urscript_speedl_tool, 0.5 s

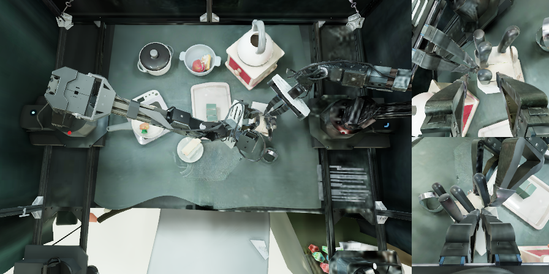R 190 796 223, -52 79 -32, -66 -12 75, 0. L 159 795 206, 83 50 26, -19 68 -71, 36. Camera 946, -1 98 18, 100 1 0

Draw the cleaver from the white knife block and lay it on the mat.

speedl(in_tool([0.000, 0.002, 0.000, 0.00, 0.00, 0.00]), a=5) # right
rq_move(255) # right
speedl(in_tool([0.002, 0.001, -0.002, 0.02, 0.00, 0.00]), a=5) # left
rq_move(255) # left
